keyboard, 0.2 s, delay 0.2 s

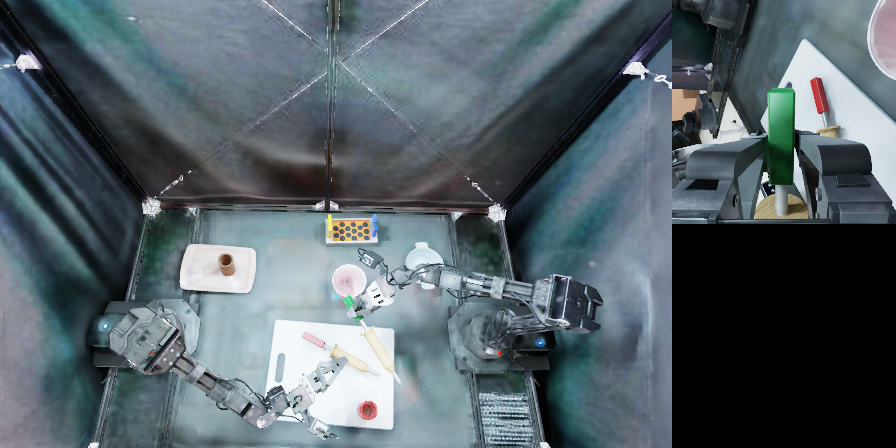R 84 1054 245, -72 63 -29, 52 77 38, 11. L 52 1036 115, 86 16 48, 14 -99 9, 53. Camera 1253, 3 90 43, 100 -4 0

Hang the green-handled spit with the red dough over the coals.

R> d4 r20 s9 i2 q3 j10 x11 L> a49 r6 s4 x1
